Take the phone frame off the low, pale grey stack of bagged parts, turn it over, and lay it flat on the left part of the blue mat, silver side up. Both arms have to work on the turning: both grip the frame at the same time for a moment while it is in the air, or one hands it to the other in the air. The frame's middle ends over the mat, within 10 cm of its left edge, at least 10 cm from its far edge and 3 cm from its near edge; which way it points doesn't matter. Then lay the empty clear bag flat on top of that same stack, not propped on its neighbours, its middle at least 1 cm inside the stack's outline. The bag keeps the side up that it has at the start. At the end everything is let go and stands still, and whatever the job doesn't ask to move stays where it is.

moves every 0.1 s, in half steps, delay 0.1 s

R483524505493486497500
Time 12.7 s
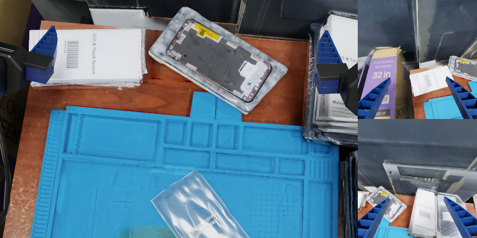C573 R555663324494556583600500507103e570659215 L446671332518561578598500478102e427665224

R465546511488474492500
R462556513486470490500e554476527
R458556514484468491500e557472534
R464558515484470489500
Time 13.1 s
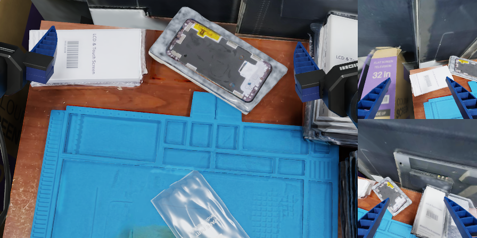C573 R548672326482563576597497525103e575656218 L446671332518561578598500478102e427665224

R460556516486470490500
R460556514486468490495e529474547
R462556513486468490495e528470554
R464556515486468488500
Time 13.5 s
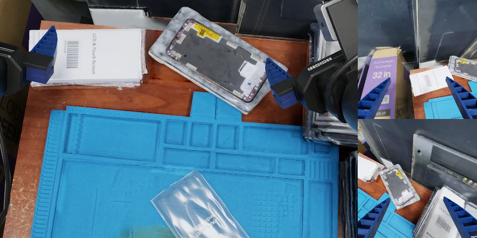C573 R539683329470572563588495547100e581652228 L446671332518561578598500478102e427665224

R460556516484470489500
R460554516484470491500
R460556514486470490500e492472567
R464552513486472492500e489472563
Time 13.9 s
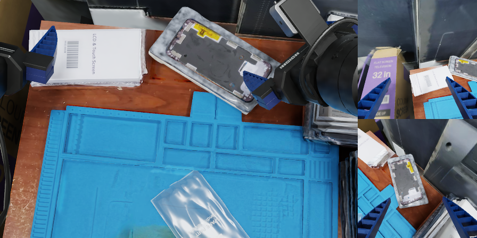C573 R531695331463580547574496567098e581648240 L446671332518561578598500478102e427665224

R472544511488476492500
R476532513491482494500
R485518505495490497500
R489514504495492497495
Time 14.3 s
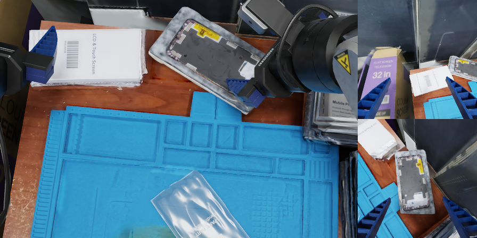C573 R525703333461585535563498578098e577643250 L446671332518561578598500478102e427665224

R486520503495490497495
R485518505495490497500e493484526
R489514504496492499500e496484523
R497510505497494496500
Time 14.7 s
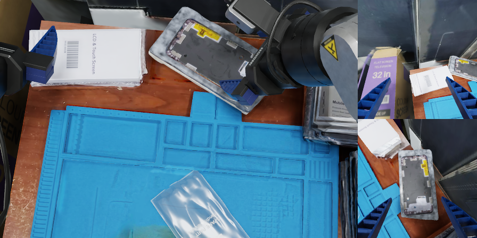C573 R522706334460587529558499582094e575642254 L446671332518561578598500478102e427665224

R494510503497494496500
R490512502498492498500
R492512501498494498500
R494508501
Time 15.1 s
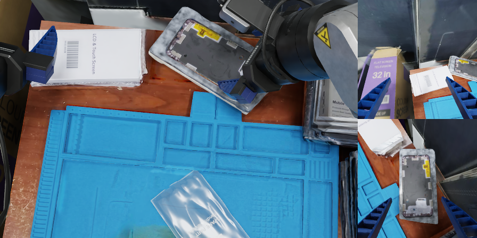C573 R521709334460588526554500584094e573640257 L446671332518561578598500478102e427665224

R494502501
Re501492506
hold
R504502501
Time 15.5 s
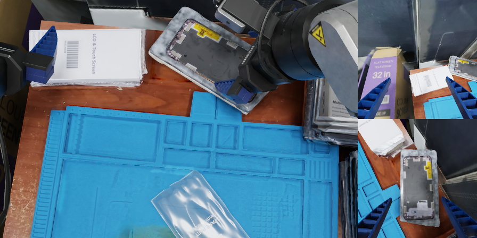C573 R520709334460588525553500585094e573640258 L446671332518561578598500478102e427665224

hold
hold
hold
hold
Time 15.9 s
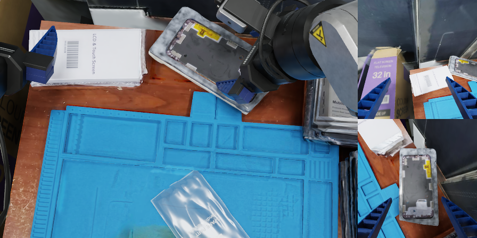C573 R521709335460588525553500585094e573639258 L446671332518561578598500478102e427665224

hold
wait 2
R493516505
R486530511
R483532509
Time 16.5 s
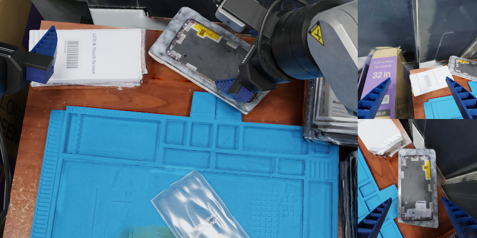C573 R520711336460588525553500585094e572639258 L446671332518561578598500478102e427665224

R489518506
R494516503
R496518503
R496518501
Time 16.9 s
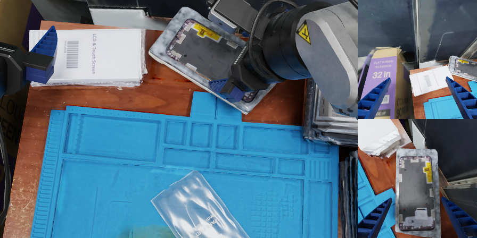C573 R519716337460588525553500585094e568640260 L446671332518561578598500478102e427665224

R496514501
R496514501
R496512499
R496512499
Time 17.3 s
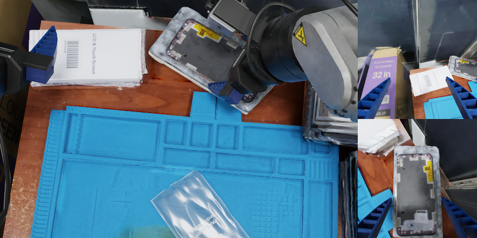C573 R518719337460588525553500585094e567640260 L446671332518561578598500478102e427665224

R496512499
R498508498498498500472
R496502499498498500472
R498500500500500500485
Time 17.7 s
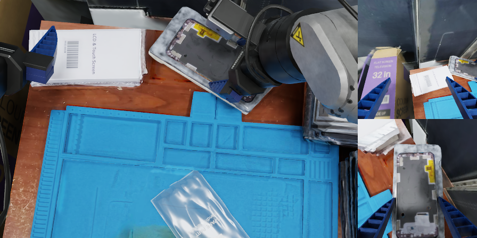C573 R518720337460588525553500585077e565640260 L446671332518561578598500478102e427665224

R498500498500500500493
R498500498500500500493
R500500498500500500493
hold
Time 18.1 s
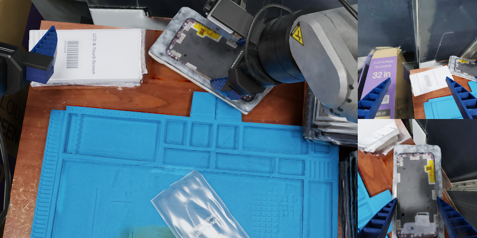C573 R518720337460588525553500585074e565640260 L446671332518561578598500478102e427665224

hold
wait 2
R500470498501498508490 L515496493505510495500
R497440494505496515490 L528492485508520488500
R502438498506496513490 L519496482506518489500e440486471
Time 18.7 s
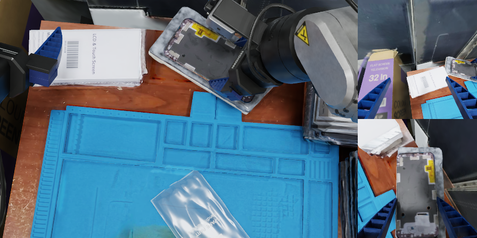C573 R517714336455586525552502586074e569641258 L450670330527557578595496470102e423664221

R497446482508492521490 L521494482508520488500e427480467
R492444469512490532490 L536494475512528488500
R497448464513490534490 L538496473511528484500
R497448462513490534490 L534496475511526484500
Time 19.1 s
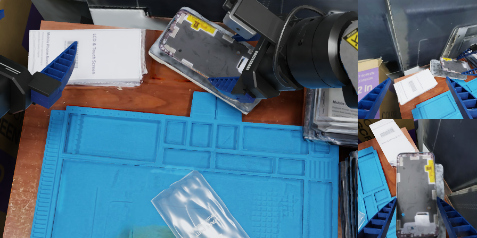C573 R515703331437573526544505590074e577643250 L457667326547546575587490452102e413661215

R495448464513492536490 L532496476511526484500e451476479
R497450464511492535490 L534494475511528484500e451476487
R497450462511492535490 L538498473509530484500
R495448462513490534490 L538496475509528482500
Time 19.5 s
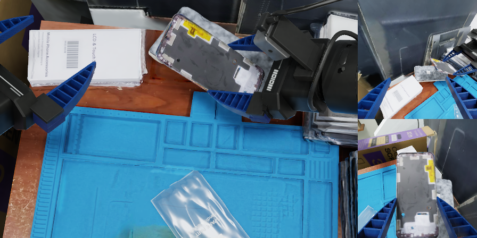C573 R514693323420554526536508593074e581646242 L464665321565534568575486436102e406658212

R495450462511490535490 L538494477511528482500
R495450464511490537490 L538492477511528482500
R495450464511492537490 L541490478511528484500
R495450462509492535490 L542490476511530484500
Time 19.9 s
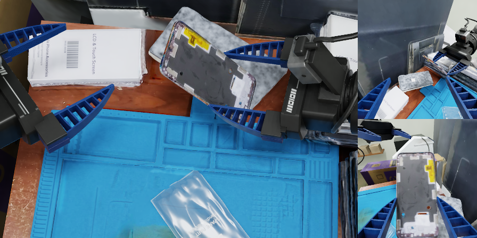C573 R512682315407529523526507596074e581650235 L472663316582519555558484420102e404657214

R493450463511490535490 L542488476511530482500
R493450465511490537490 L541488478511528482500
R493448465511492537490e499502494 L543486478511530482500
R493448465511492535490e504500497 L543486478513530481500
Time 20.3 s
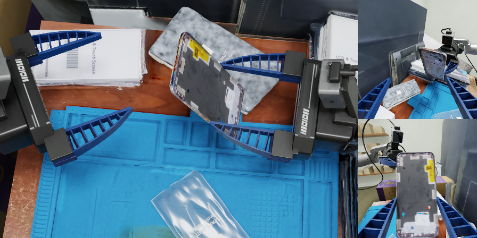C573 R510670307401501516516504599074e578652233 L481661310593504536536486408102e408659220

R494458458510488531490 L541486480513528481500
R493458463510490531490 L539488481509526484500
R494472481506494521490 L526492487506518489500
R499490496501498508490e513492506 L524492487508518488500
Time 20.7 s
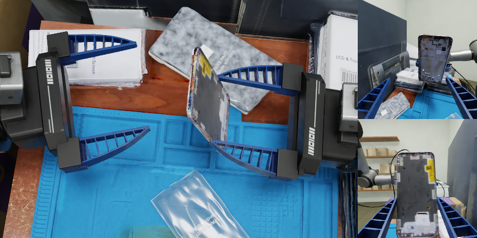C573 R509661299403478508509500600074e577653233 L488658306598490518517491402102e413661230

L528492485508520488500
L528490487506518489500e498490541
L517494493505510493500e482488526
Re521486504 L513500494504510497500
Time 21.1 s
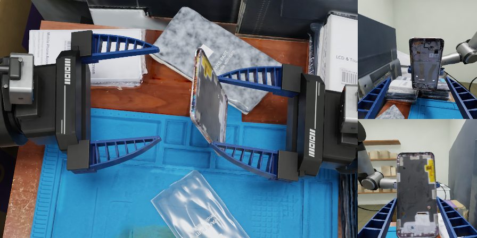C573 R509660299403476507508500600074e578652233 L493657303598481505504496400102e414661236

Re525484505 L513498492503510495500
R497508496 L513494492503510495500
L513496492503508495500e494490523
L513496494503508495500e490488524
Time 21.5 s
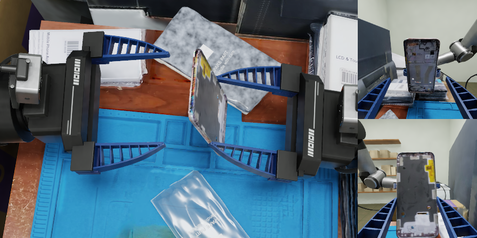C573 R509660299403477507508499600074e581650234 L495655302597477498497499400102e414659241

Re521484504 L513500492504510497500
Re523484506 L511496494503508495500
R499506496 L507498497
L504500499e493494507
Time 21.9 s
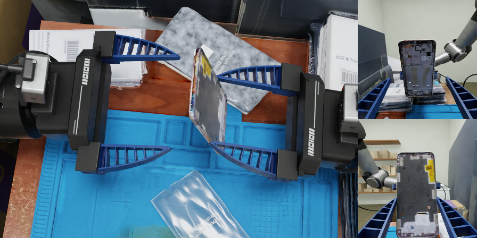C573 R509660299403477507508500600074e583649235 L497656301597476493493500400102e414658244

Le491494506
hold
hold
hold
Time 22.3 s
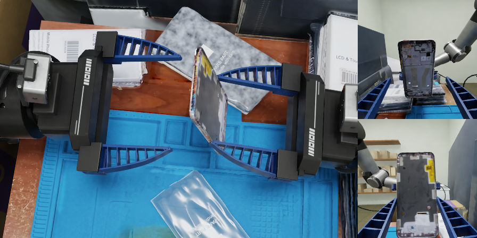C573 R509660299403476508508500600074e583649235 L497655300597475493492500400102e413658245

hold
hold
L518496499
L531494500
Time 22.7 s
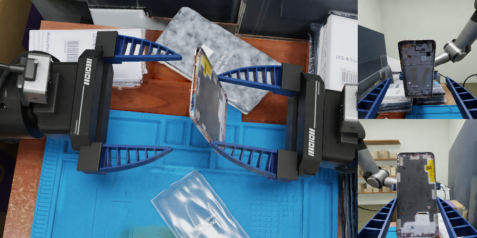C573 R509660299403476508508500600074e583648235 L498656301597475493493500400102e414658245

L532492498
L526492497
L522494498
L518494497502500498500e494494509
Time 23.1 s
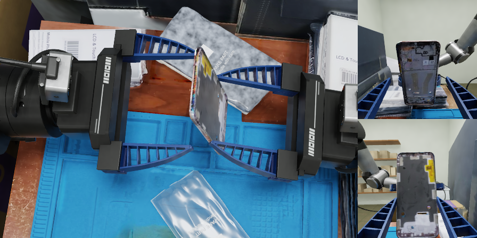C573 R509660299403476508508500600074e583648235 L503654301597475493493500400102e416658246

L516496497e492494510
L513500495
L510496498
L510496498
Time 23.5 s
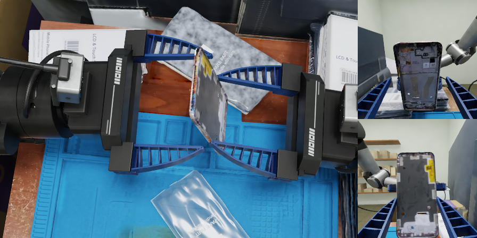C573 R509660299403476508508500600074e583648235 L506654300596475493493501400102e415658247

L512496498
L510496498500500500464
L504498499500500500464
L502500500500502500478
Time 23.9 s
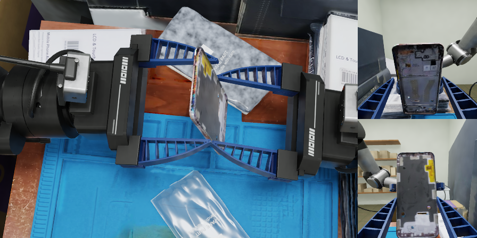C573 R509660299403476508508500600074e583648235 L508653300596475493493501400081e416658247

L502500500500500500493
L502500500500500500493
L500500500500500500493
hold
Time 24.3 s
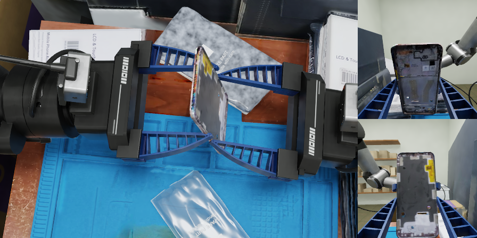C573 R509660299403476508508500600074e583648235 L508653300596475492492501400074e416658247

hold
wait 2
R500500498500500500530
R500500498500500500530
R500500502500502500519
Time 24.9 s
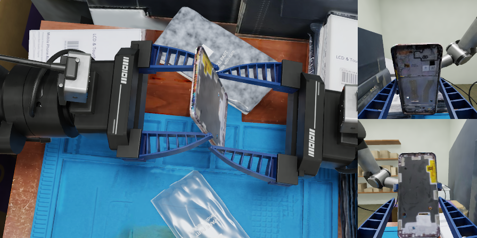C573 R509660299403476507508499600099e583648235 L508653300596475492492501400074e416658247

hold
hold
hold
hold
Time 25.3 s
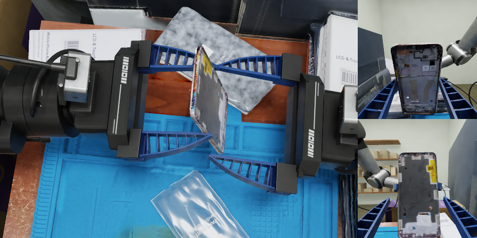C573 R509660299403476508508499600101e585648233 L508653300596475492492501400074e415657247

R526494499492508487500 L490516492508506511490
R555488498485514474500 L479534484517512523490
R557498487484516470500 L470542481520514531504
R544508484484516468500 L470542481520514531500
R522528476484516468500 L472542481520514529490
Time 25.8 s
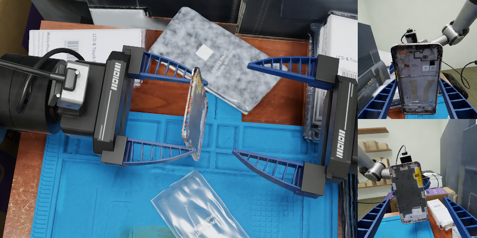C573 R518659299402495520520508598101e596641224 L504660297598492483484510402073e410654250

R509542472484516468500 L472542481522514529490
R495554464482516471500 L472542479522514530504e459462520
R491560463482516471500 L470542481520514531500e459460520
R487562462482516471500 L470542479520514529490
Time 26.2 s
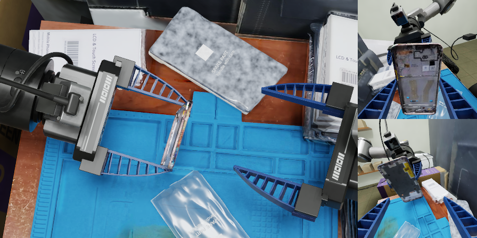C573 R520668295407520532535513593101e605631213 L498669293595517474471519406073e403647254

R487560462482514469500 L470542481520514529490
R486560460480514471500 L470542481520514531504
R487558462482514471500e529430547 L470540483522514529500
R485558462482514471500 L472540481522514529490
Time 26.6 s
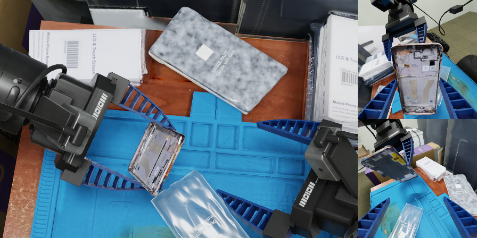C573 R518682289420544540551516585101e611621213 L492678289586541469457525413073e397641257

R483556463484514468500e489526498 L470542481520514529490e475462517
R483566463481520465500e464582462 L470540481520514529504e477460519
R486576468478528459500e443616447 L468542482520514531500
R496582480479536453500e424630451 L470542481520516529490
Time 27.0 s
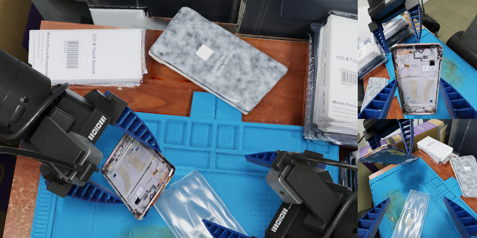C573 R514693279430563534555517582101e608625214 L485688285570565469441526423073e393634259

R502578487481542453500e410632464 L470542481520514529490
R497568486482538457500e403618481 L470540481520514531504
R483558475482528467500e407596503 L470538481522516529500
R476554468483518473500 L470538481522516529490
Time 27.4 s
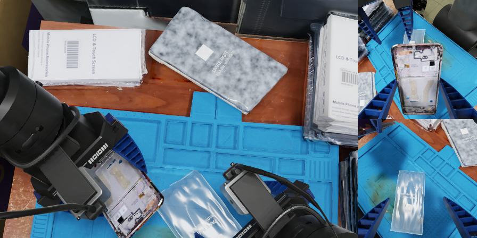C573 R515707276460583538575506566101e595643210 L480695282553580473430523432073e392631261

R480558467483516473500 L468540480520514529490
R484534481489508486500 L470540481520514529504
R488510492e499502525 L470540481520514529500e512490520
Re515490526 L474538478520516529490e517492523
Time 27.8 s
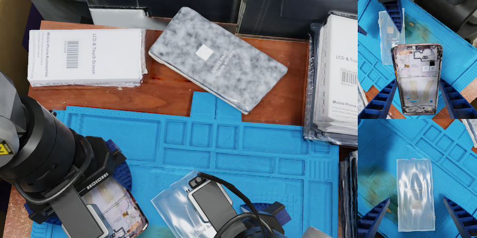C573 R512715271476591533582501558101e582653213 L473705278529594484419516444073e394630264

L470540481520516529490
L474540480517516527504
L476536480515514526500
Re515490526 L485524485511510516490e521490527
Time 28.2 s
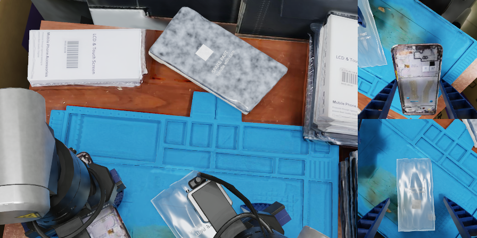C573 R512716271476591533581500559101e584652216 L467712275510599494412506453073e397631267

Re518486529 L492522491506506509490e515480528
L490524502505504507504
L494522499
L495518495500500502490
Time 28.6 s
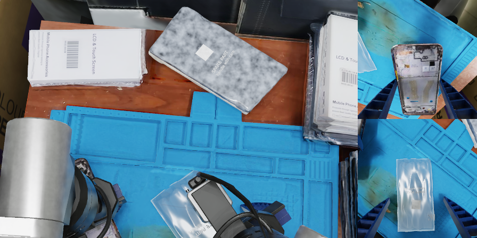C573 R512716271476591533581500559101e586651219 L466717274503600498410502457073e401630271

Re513486528 L495518495501500504490e511488516
Re516484532 L497516496501502504504e512482520
L496512503
L496512501502500502490
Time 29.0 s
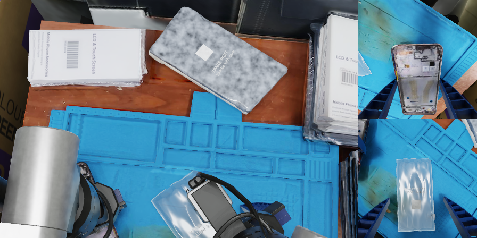C573 R512716271476591533581500559101e587649222 L465720273501600499410501457073e403629273

L498512498
Re510490521 L497508494500500502504e506492509
Re508490521 L497504496e506490511
L498500502500502500490
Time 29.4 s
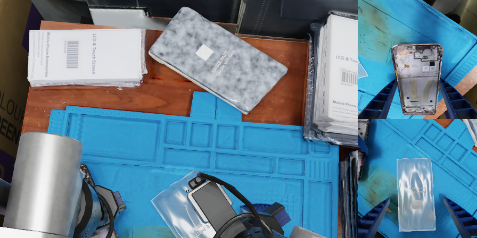C573 R512716271476591533581500559101e588649223 L465722273501600500410500457073e404629273

hold
L498500500500500500504
hold
L500500500500500500490
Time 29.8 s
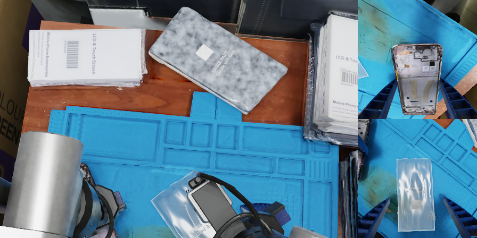C573 R512716271476591533581500559101e588648224 L465722273501600500409501458073e404628274

hold
L500500500500500500504
hold
R496516501 L500504500500500500490
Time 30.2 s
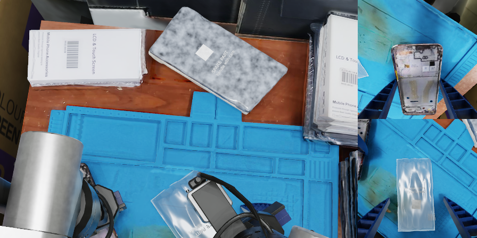C573 R512716271476591533581500559101e588648224 L465722273501600500409501458073e404628274

R493528503 L500506500
R492530501 L500508498500500500504
R494516501 L501504496
R498514498e503496516 L500504498500500500490e508488513
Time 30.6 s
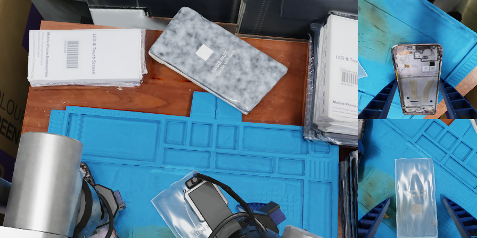C573 R511720272476591533581500558101e587649224 L465723273501600500409501458073e404628274

R498516500e503494518 L502506498e509486515
R502516502 L498504502500502502504
R500512502 L500504500
R498512500 L502504500500500500490
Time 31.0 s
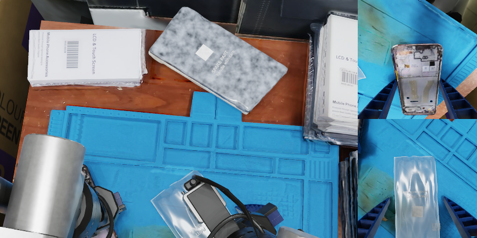C573 R511723272476591533581500559101e587648226 L465724273500600500410500457073e405627275

R498512498 L502506500
R498510498 L502508500500500500504
R498506498e502496512 L500508498e505494507
R498504500e503494516 L500506498500500500490e505492507
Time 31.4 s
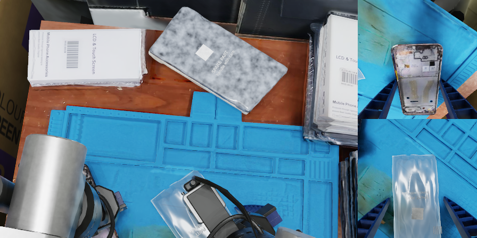C573 R511725272476591533581500558101e587649226 L465725273500600500410501457073e405627275

R500502502500498500474 L500502502500502500519
R500500500500498500474 L502502502500502500520
R502500500500500500485 L502502500500500500513
R500500500500500500493
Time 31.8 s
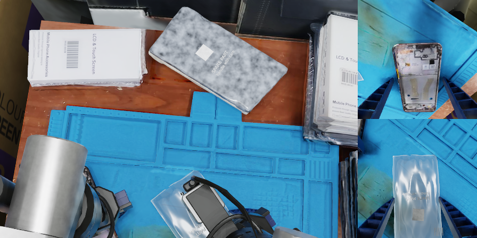C573 R511726272476591532581501559083e587648228 L465725273500600500409501458091e406626276

R500500500500500500493
R500500500500500500493
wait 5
R500460502500498500490 L492454501
R501420504 L486408503
R499434541504492501490 L476408515
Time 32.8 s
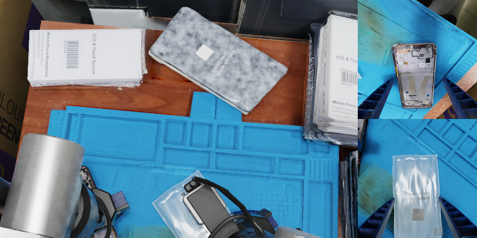C573 R511721271476592531581501559083e588647229 L463720272500600499410500457091e404623276

R502468565502490502490 L463432517
R510482577502490500490 L452444517
R506488556504494499490 L472464511
R507494558504496499490e502476542 L474464511e476452490
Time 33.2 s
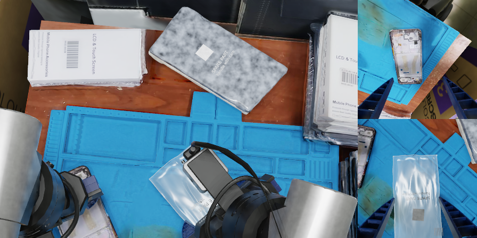C573 R512714283473591530576501565083e590642238 L455706275500600500410500457091e395610275

R504498564500490500490e499472549 L463454509e466440484
R511496583504490497490 L452448515
R509496561504496499490 L467464510
R505496558502494500490 L489482508
